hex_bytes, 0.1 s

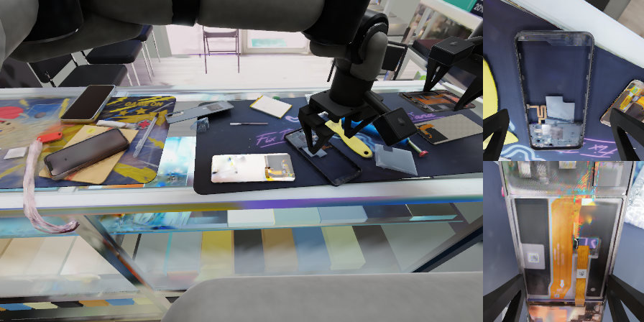R 417 269 434, -16 99 -6, -36 0 93, 68. L 169 298 334, 0 100 -1, -87 -1 -49, 88. Base. Camera 356, 0 73 68, 100 0 0

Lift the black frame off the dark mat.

8008008008008008004FD8037FB805800800800012800800800
